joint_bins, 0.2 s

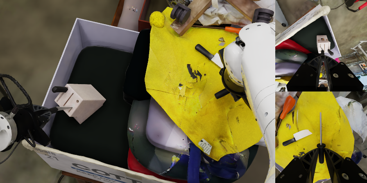R joints 25 -87 -73 -55 -129 19 -50, 589 -142 445, 19 -1 -98, -75 -64 -14, 15. L joints -40 -82 109 -118 39 35 9, 445 278 383, 59 -19 -79, 45 88 13, 11. Camera 174 -26 1258, 40 10 -91, 25 -97 0

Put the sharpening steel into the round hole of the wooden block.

128 128 128 128 128 128 128 0 129 128 127 129 128 128 127 0
